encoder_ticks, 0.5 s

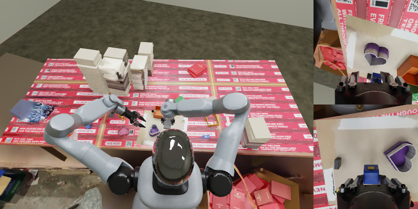R joints -123 -71 89 107 7 -1 -61, 428 -2 80, 20 2 -98, 15 99 5, 36. L joints 108 36 -56 -97 104 -2 -60, 405 154 130, -12 -71 -70, 98 2 -19, 52. Camera -154 36 1192, 56 3 -83, 3 -100 -2
653,1238,3062,3264,2133,2036,1357,36,3277,2460,1408,939,3229,2024,1368,52

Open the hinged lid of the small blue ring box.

648,1274,3102,3200,2284,1921,1316,0,3185,2453,1442,842,3037,1797,1504,52
